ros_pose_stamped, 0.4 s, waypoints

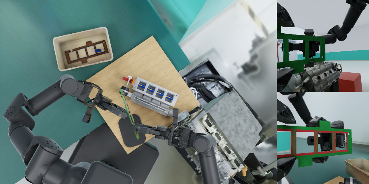R 254 4 271, -32 94 -8, 7 -6 -100, 78. L 283 45 276, 3 -100 7, 8 -7 -99, 94. Camera 356 33 1532, 4 3 -100, 50 -87 0
right_pose: {position: {x: 0.2540, y: 0.0037, z: 0.2709}, orientation: {x: -0.722, y: -0.135, z: 0.096, w: 0.671}}
right_gripper: {position: 0.0779}
left_pose: {position: {x: 0.2832, y: 0.0448, z: 0.2764}, orientation: {x: 0.017, y: 0.680, z: -0.732, w: 0.039}}
left_gripper: {position: 0.0940}

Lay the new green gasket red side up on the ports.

right_pose: {position: {x: 0.2540, y: 0.0038, z: 0.2712}, orientation: {x: -0.722, y: -0.135, z: 0.096, w: 0.672}}
right_gripper: {position: 0.0693}
left_pose: {position: {x: 0.2731, y: 0.0723, z: 0.2710}, orientation: {x: 0.017, y: 0.683, z: -0.729, w: 0.039}}
left_gripper: {position: 0.0935}
